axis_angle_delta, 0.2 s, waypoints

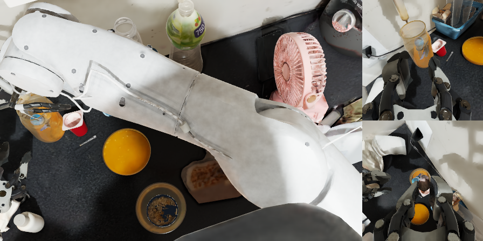R 563 203 267, 39 46 -80, 82 -57 7, 18. L 471 254 149, 79 -55 -26, -61 -76 -24, 29. Camera 178 15 896, 31 -11 -94, -34 -94 0

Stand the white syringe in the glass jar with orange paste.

right position: 0.1 0.0 -1.3; rotation: 0.57 -0.30 -0.76 0.2; gripper: 0.3
left position: 0.0 0.0 0.0; rotation: 0.99 -0.01 -0.16 0.1; gripper: 3.0
